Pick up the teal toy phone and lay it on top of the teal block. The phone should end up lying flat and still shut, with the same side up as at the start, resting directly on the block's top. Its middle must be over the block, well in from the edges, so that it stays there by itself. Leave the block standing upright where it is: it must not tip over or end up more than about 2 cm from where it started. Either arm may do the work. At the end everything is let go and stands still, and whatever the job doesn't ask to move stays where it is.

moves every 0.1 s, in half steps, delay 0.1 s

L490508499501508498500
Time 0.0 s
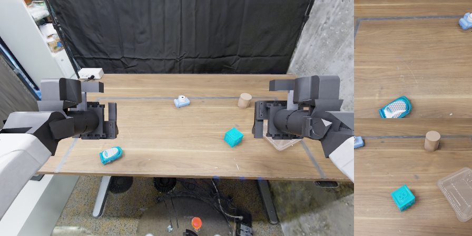C546 R568602333501568574600500498073 L443604334501569573600501497074

L478516498501516498500
L459532497504530498500
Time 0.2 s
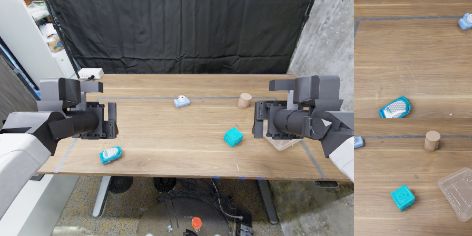C546 R568602333501568574600500498073 L442603334502568573600500497074

L450552492504544498500
L449566489503558497500
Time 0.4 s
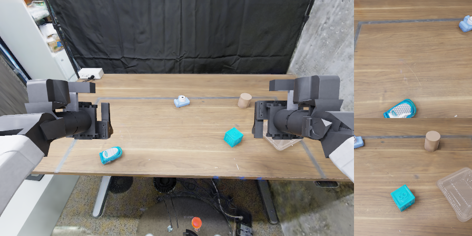C546 R568602333501568574600500498073 L436605334505567574600500493074

L458568491503566497500
L467570496505572497500
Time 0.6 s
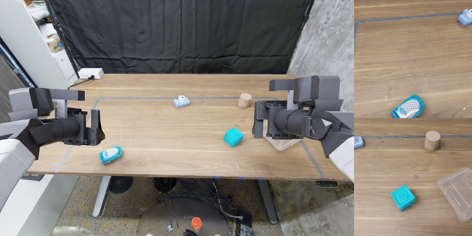C546 R568602333501568574600500498073 L431608333510567574599499487074

L471576497507574495500
L474582491505574494500
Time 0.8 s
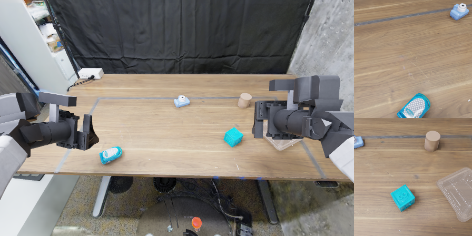C546 R568602333501568574600500498073 L426611333520565573597499474074

L473580485505572491500
L474572484506570492500
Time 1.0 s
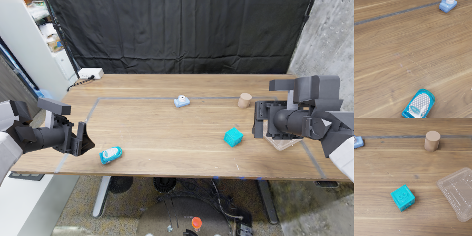C546 R568602333501568574600500498073 L420619333534564568590498457074

L475558487512568492500
L490538487511552493500
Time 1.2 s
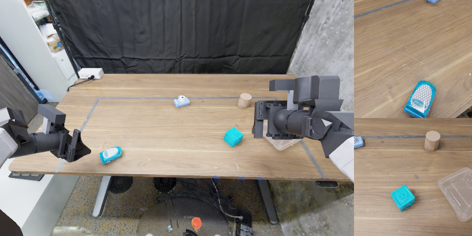C546 R568602333501568574600500498073 L415624332545563563583497444074

L497536485509546492500
L501534480506542492500
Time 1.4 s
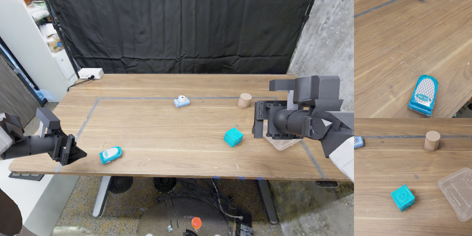C546 R568602333501568574600500498073 L412627332552562559576498434074

L494536485505538491500
L494536482502530491500
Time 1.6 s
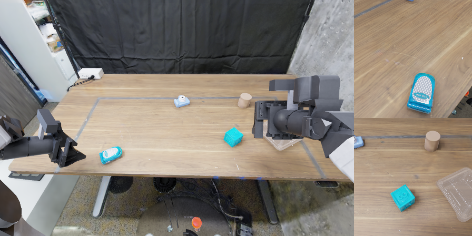C546 R568602333501568574600500498073 L411629332558560555569500427074

L500532482501526490500
L504524483501522490500
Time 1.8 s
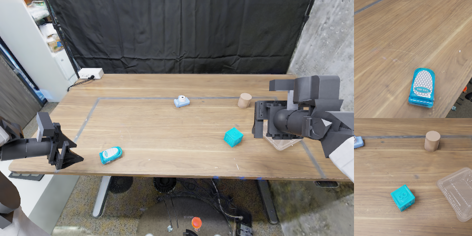C546 R568602333501568574600500498073 L409632332562560551564500423074

L503520487501520490500
L500522487499516492500
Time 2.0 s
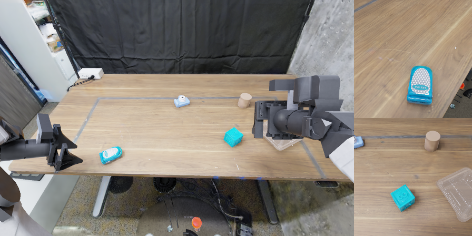C546 R568602333501568574600500498073 L408633331565559548559501420074

L500522487498514490500
L500522487498514490500
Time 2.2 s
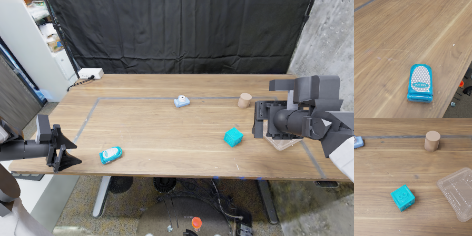C546 R568602333501568574600500498073 L407634331566558547557502418074

L502520488496512492500
L505518488496508492500
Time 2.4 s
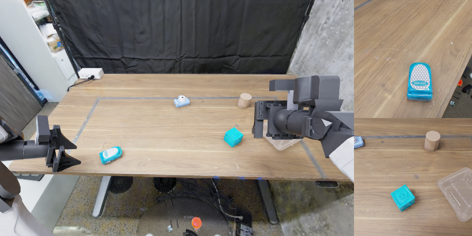C546 R568602333501568574600500498073 L406635331568558545554502416074

L507514488496506492500
L507512488495504493500
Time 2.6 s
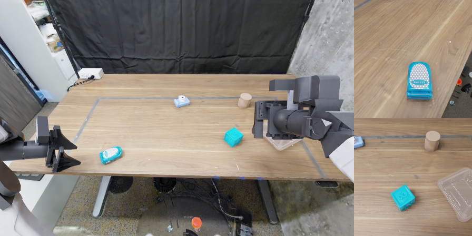C546 R568602333501568574600500498073 L406636331569557544552502415074

L506512490495502493500
L505514491494500492500
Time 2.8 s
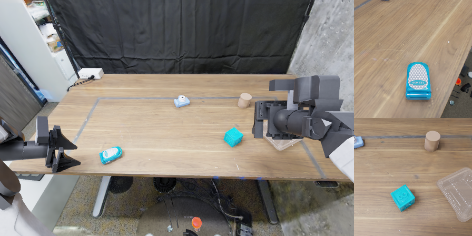C546 R568602333501568574600500498073 L406635331570557543551502414074

L505514491494500492500
L504512493495500493500
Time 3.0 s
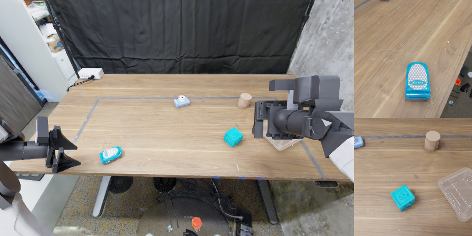C546 R568602333501568574600500498073 L407636330570557543551501414074

L504506495
hold
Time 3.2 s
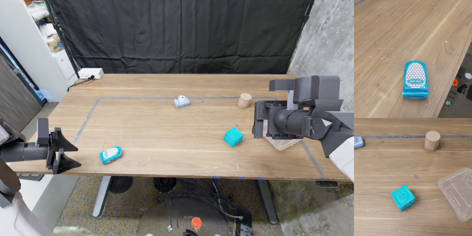C546 R568602333501568574600500498073 L407637330571556542551499414074

hold
hold
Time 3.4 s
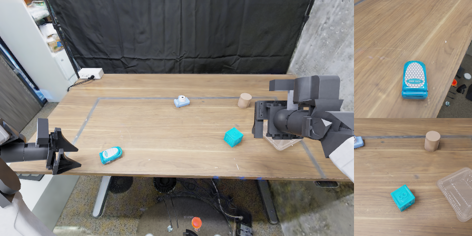C546 R568602333501568574600500498073 L407637330571556542551499414074

hold
L525500513
L549502526
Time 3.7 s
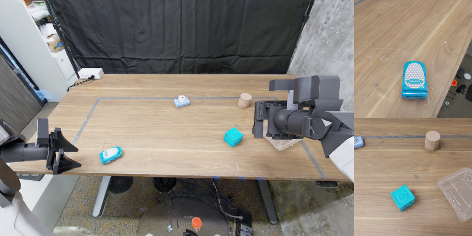C546 R568602333501568574600500498073 L407637330572556542551499414074

L571510536500502500500
L585508545
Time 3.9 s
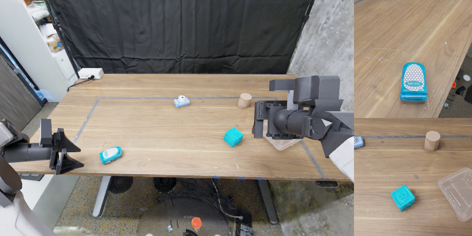C546 R568602333501568574600500498073 L411639331573556540551496414074

L578504553506500505500
L551500542506496505500
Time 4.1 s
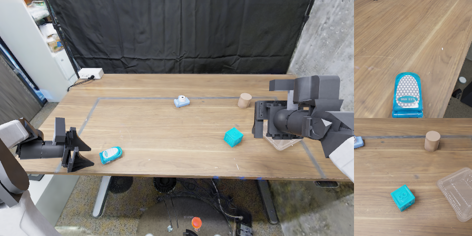C546 R568602333501568574600500498073 L419641333574556537548495412074

L535510540507494504500
L530520536507494504500
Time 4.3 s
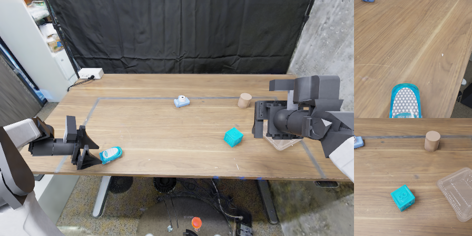C546 R568602333501568574600500498073 L424642336574556536547495412074

L530526530505494504500
L527516527506496505500
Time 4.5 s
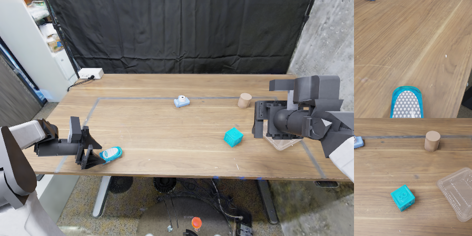C546 R568602333501568574600500498073 L426645337574556537548494413074

L519512527507496504500
L510510522507496504500
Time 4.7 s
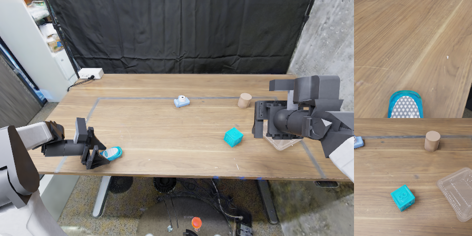C546 R568602333501568574600500498073 L428647338574556537548495413074

L509512518505496504500
L511510515505498504500
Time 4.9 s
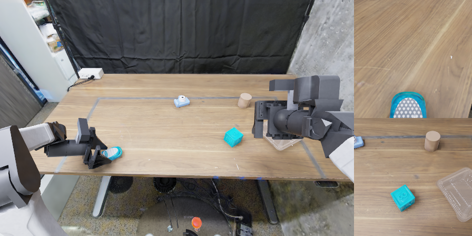C546 R568602333501568574600500498073 L429649340573556539549496413074

L511508509
L510510506
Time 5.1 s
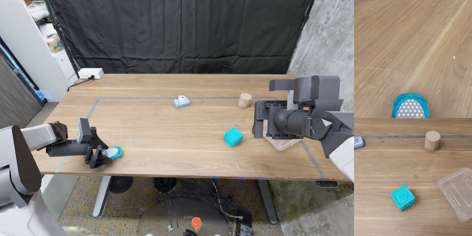C546 R568602333501568574600500498073 L429650341573556539549497413074

L509512505
L510516506
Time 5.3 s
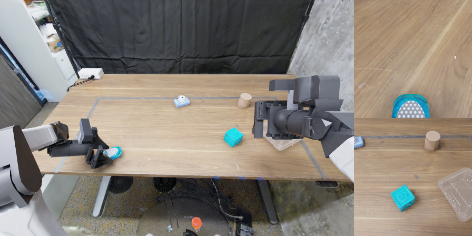C546 R568602333501568574600500498073 L430650341573556540550498413074

L512518505
L510516503
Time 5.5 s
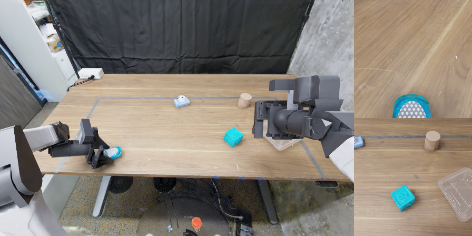C546 R568602333501568574600500498073 L430651341572556540550498413074

L509512502
L508512499
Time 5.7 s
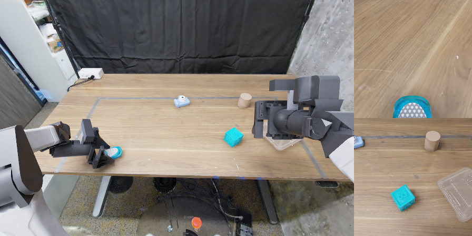C546 R568602333501568574600500498073 L430651342572556541550499413074

L507512498
L508512496
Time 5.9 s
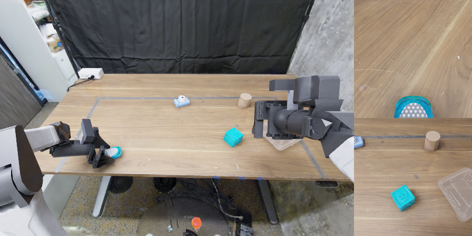C546 R568602333501568574600500498073 L430651342572556541550499413074

L508510496
L507510495
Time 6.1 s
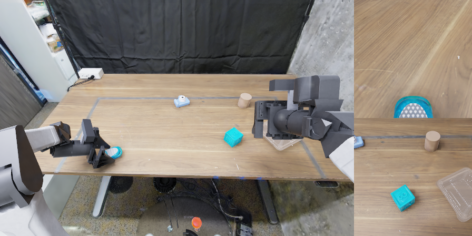C546 R568602333501568574600500498073 L430652342572556541550499413074

L503506497
L498504499
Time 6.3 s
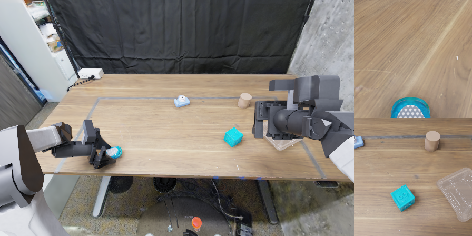C546 R568602333501568574600500498073 L431652342572556540550498413074

hold
hold
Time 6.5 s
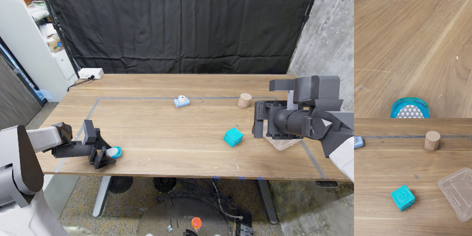C546 R568602333501568574600500498073 L431652342572556540550498413074

hold
L498502499499500502460
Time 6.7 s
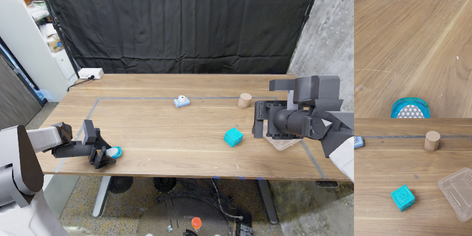C546 R568602333501568574600500498073 L431652342572556540550498413074

L498502499500500500460
L498502499500500500460
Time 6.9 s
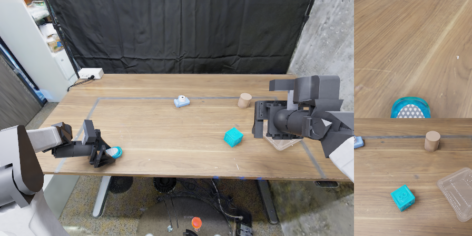C546 R568602333501568574600500498073 L431652342572556540550498413054

L500500500500500500460
L500500500500500500460
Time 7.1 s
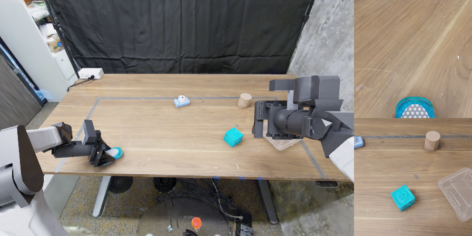C546 R568602333501568574600500498073 L431652342572556540550498413048

L500502500500500500460
R516500500500504500500 L501482498
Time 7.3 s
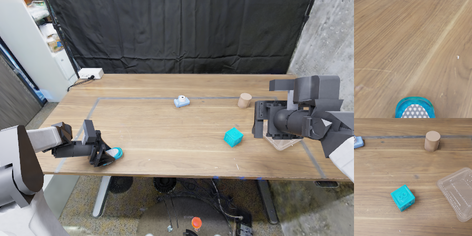C546 R568602333501568574600500498073 L431652342572556540550498413048

R530500499500510500500 L503462500
R548500496500516500500 L517436501
R559500495500520500500 L531412503
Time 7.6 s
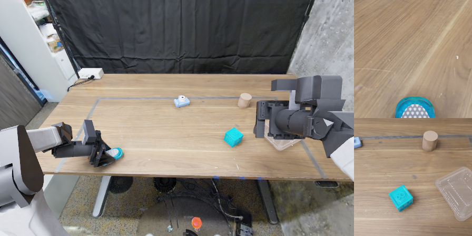C546 R571602333503568574600500496073 L431652341572557540550497413048

R560500493500520500500 L542390512
R560500490500520500500 L557386519509498502490
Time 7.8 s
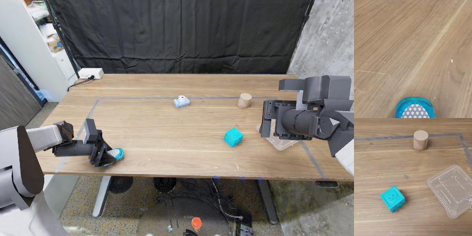C546 R576602332507568573600500490073 L434649340573558538549494413048

R559500489500520500500 L566398521509494502490
R559500489500520500500 L573414519506492500490
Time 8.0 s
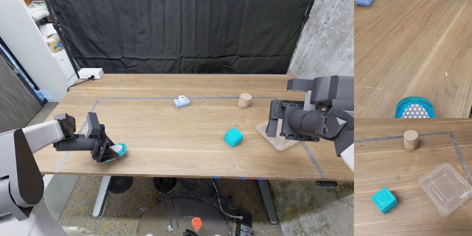C546 R581602331511568573599500485073 L439642341572558538549496413048

R540500492500514500500 L551440514506492500490
R531500492500510500500 L552454512504490498490
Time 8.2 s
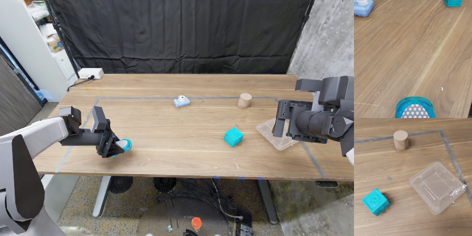C546 R585602331515568572598500479073 L446637342572558538549496413048

R524500494500508500500 L559460513506490500490
R529500493500510500500 L572456516507490501490
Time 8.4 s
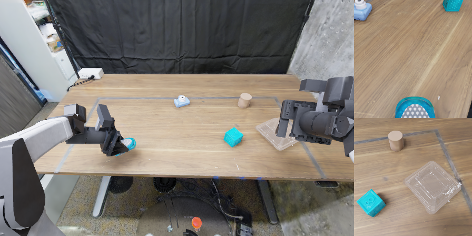C546 R587602330517568572597500477073 L449636342572558538550495414048

R524500494500508500500 L561450520510492501490
R514500496 L559448526511490499490
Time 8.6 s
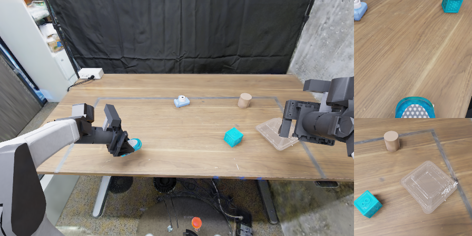C546 R589602329519568571597500475073 L456636342571559537550494414048

R506500500 L560454525511488499490
L573458522511488499490
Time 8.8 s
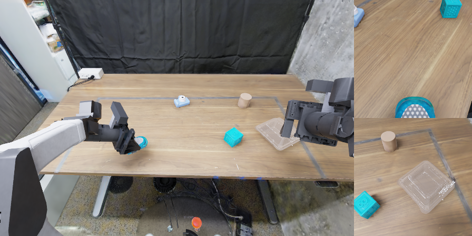C546 R590602329519568571596500474073 L461634343571559538551494414048

L561458517511492499490
L563456521513490497490
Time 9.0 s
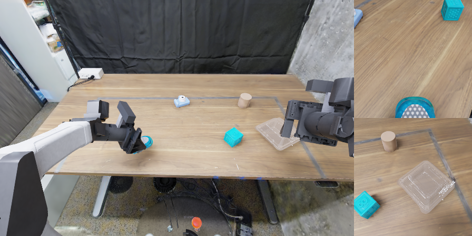C546 R590602329520568571596500474073 L467635343570560538552494415048

L562454526513488497490
L575456526513488497490
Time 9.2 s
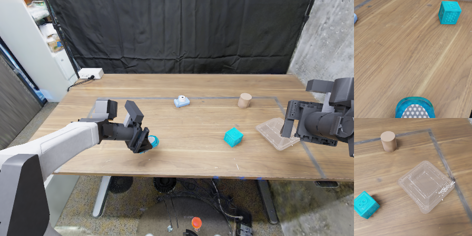C546 R590602329520568571596500474073 L472634344569561539553494416048

L561456520513492497490
L563458521513490497490
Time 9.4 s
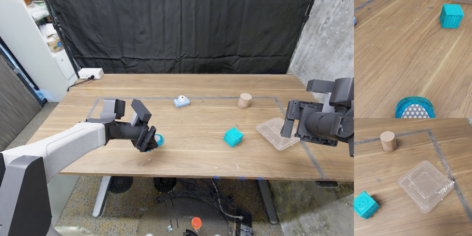C546 R590602329520568571596500473073 L479634344568561540554495416048

L565458526511488496490
L576460530511488496490
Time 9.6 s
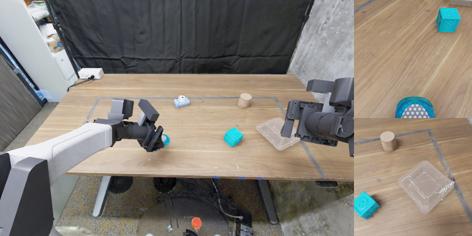C546 R590602329520568571596500473073 L483633345567561541555495417048

L565460526512492495490
L568462531512492495490
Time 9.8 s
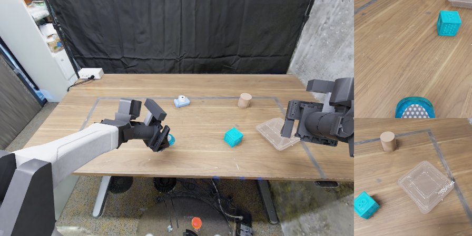C546 R590602329520568571596500473073 L489633344567562542556496417048

L570462535512490495490
L583462541512488495490
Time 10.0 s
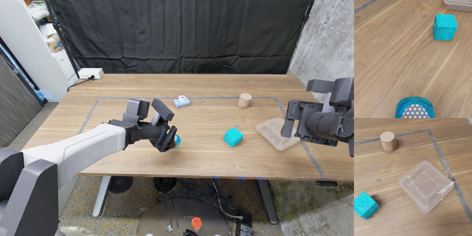C546 R590602329520568571596500473073 L494633345566562543557496418048

L570462535512492495490
L571460534511492493490
